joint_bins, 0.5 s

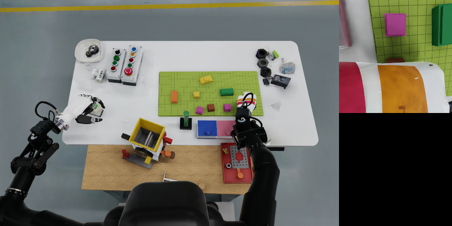R joints 66 -13 -25 31 -65 -4 -20, 578 -350 20, 15 16 -98, 99 -6 14, 30, tips -71 110 181, -80 169 201, -69 120 145, -87 120 134, -108 124 127. L joints -32 59 -51 -82 80 -13 -16, 453 263 227, -6 -83 -56, 99 -12 6, 44, tips -1 135 172, 3 202 183, 17 144 132, 32 153 122, 53 161 116. Camera 19 -29 1207, 41 2 -91, 2 -100 -2

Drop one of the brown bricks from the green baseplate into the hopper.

168 89 126 214 123 132 109 44 128 128 128 128 128 128 128 128 128 128 128 128 128 128 128 128 128 128 128 128 128 128 135 128 128 128 128 128 128 128 128 128 128 128 128 128 128 128
